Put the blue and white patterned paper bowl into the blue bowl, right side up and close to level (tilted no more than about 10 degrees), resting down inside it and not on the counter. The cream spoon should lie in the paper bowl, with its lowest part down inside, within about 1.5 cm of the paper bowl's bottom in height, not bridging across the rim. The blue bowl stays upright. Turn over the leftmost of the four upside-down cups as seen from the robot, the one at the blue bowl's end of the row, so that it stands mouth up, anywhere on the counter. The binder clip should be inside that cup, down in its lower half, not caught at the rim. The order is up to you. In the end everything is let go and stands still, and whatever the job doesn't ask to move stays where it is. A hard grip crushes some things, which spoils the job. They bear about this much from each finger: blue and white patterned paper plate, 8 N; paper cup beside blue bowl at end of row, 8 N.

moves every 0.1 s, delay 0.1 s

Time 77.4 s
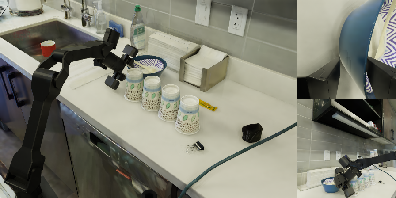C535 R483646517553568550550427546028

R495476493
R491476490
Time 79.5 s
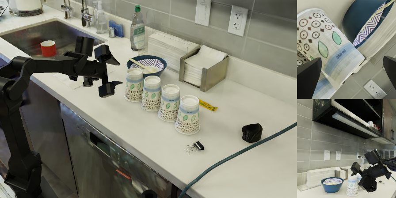C535 R473632489566544561477434572074

R507504489478487455500
R508500493481492462500
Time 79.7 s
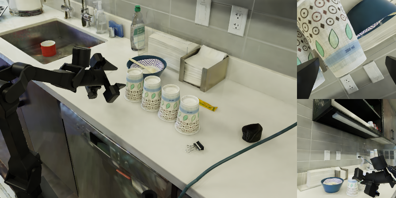C535 R474633486570532564450457575075

R507498496484495468500
R505499498489497479500
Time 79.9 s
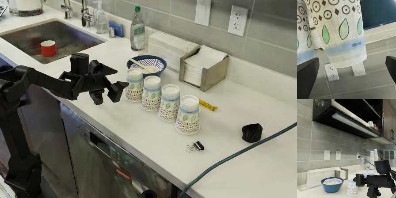C535 R475633485573522565438481576075

R503499498493499487500
R501500499497500495500
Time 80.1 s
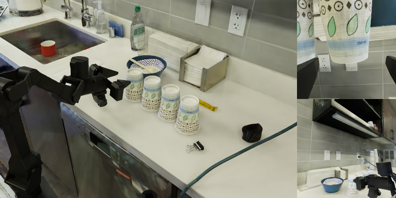C535 R476633484574516565435495576075

hold
hold
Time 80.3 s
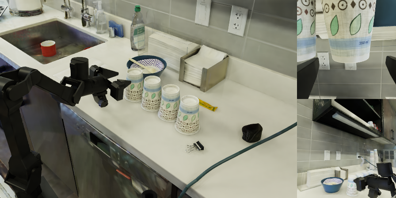C535 R477633484575515565435498576075

hold
R503502502
R505502504
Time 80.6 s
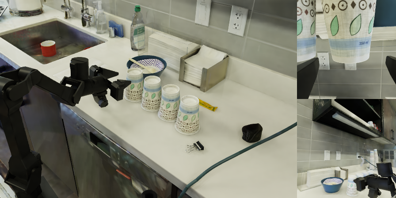C535 R477633484575516565435498576075

R511504509500500499500
R515505513500500498500
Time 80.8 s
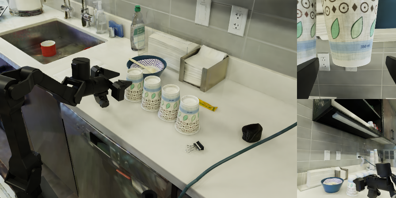C535 R478634485575516564435498576075

R516506515501500498500
R515507515501499498500
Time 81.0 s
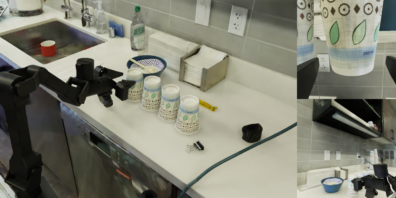C535 R482635488575515564435499576075

R515505513
R514505512500500498500
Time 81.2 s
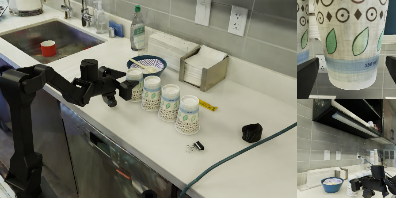C535 R484637491575514565435499576075

R509503509
R506502506
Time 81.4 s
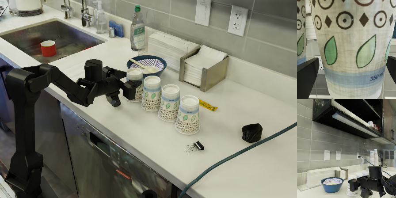C535 R487638493575513565435499576075

R503500503500500500493
R501500502500499500493
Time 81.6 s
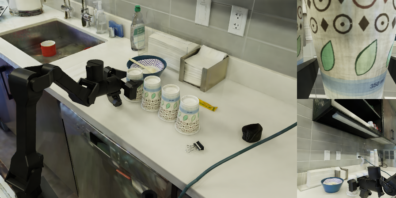C535 R488638494575513565435500576073

hold
hold
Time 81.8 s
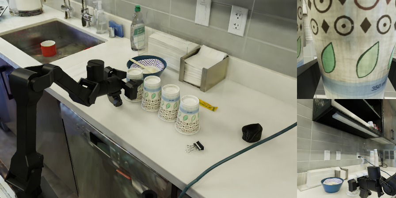C535 R488638494575513565434500575068

hold
hold
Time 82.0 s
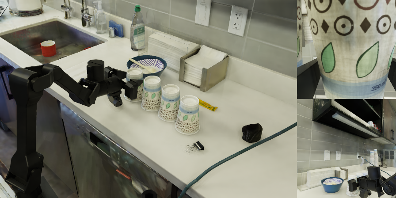C535 R488638494575513565434500575068

R500501500
R499502500
R500502499
hold
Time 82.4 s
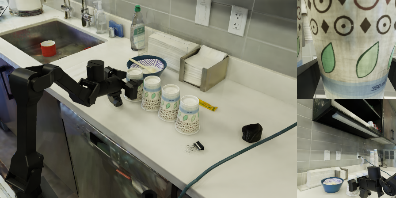C535 R488638494575512566434500575068

hold
hold
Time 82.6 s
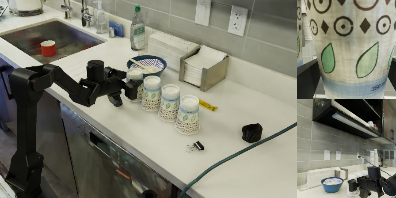C535 R488638494575512566434500575068

R500502500
hold
R499497499
R498493498
R496486495504501503500
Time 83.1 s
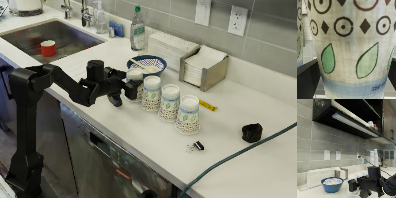C535 R488638494575513565434500575068

R494480494508500506500
R492485491523500519500
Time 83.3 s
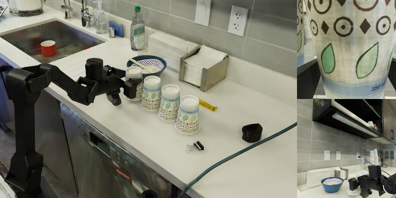C535 R487635493574513566434496575068

R491492488535500530500
R491496487541500537500
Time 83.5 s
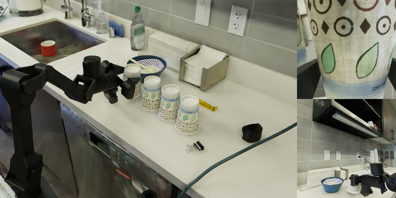C535 R485633491573512567437473573068

R492496488542500538500
R494497490542500539500
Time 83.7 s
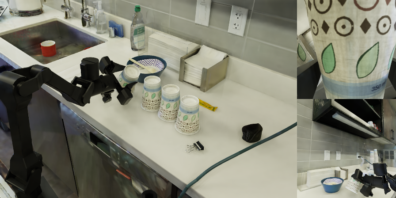C535 R483632488571511569450438561068

R495496492541499540500
R496495493540499541500
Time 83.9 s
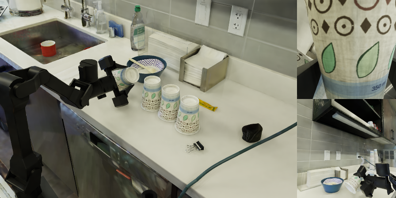C535 R482632486569510572471413539068

R496494494540499541500
R496497494539499542500
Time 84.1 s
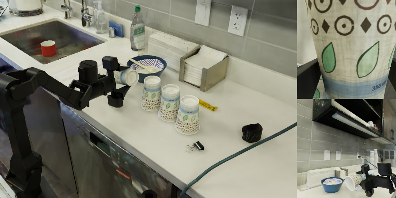C535 R482631485567509574499401513068

R496498494539499542500
R493504490538498543500
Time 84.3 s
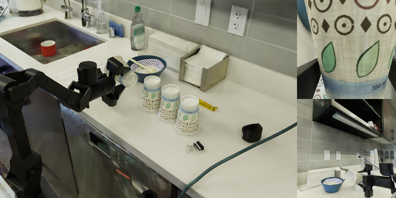C535 R481631484565507576528405486068

R490510485537498543500
R487520481535498542500
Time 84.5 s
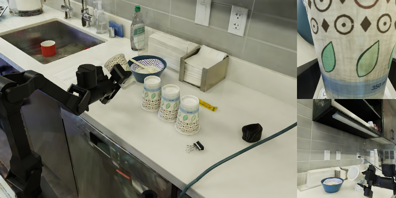C535 R479632481563506577554424462068

R485525478533498541500
R486523480527498534500
